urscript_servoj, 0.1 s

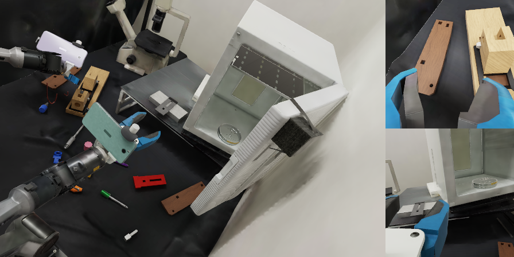R joints 4 42 -22 28 -20 117, 362 -292 297, 99 -16 3, -16 -98 -12, 61. L joints -30 112 -91 49 64 64, 497 191 92, 63 40 -66, 46 -88 -9, 80. Camera -174 -509 867, 74 13 -66, 47 -80 37
servoj([0.0761, 0.7331, -0.3805, 0.4895, -0.3459, 2.0414]) # right
rq_move(150) # right
servoj([-0.5219, 1.9500, -1.5933, 0.8480, 1.1128, 1.1122]) # left
rq_move(117) # left

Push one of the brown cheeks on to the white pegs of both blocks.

rq_move(149) # right
servoj([-0.3787, 1.9022, -1.5760, 0.6862, 1.0056, 1.3860]) # left
rq_move(104) # left
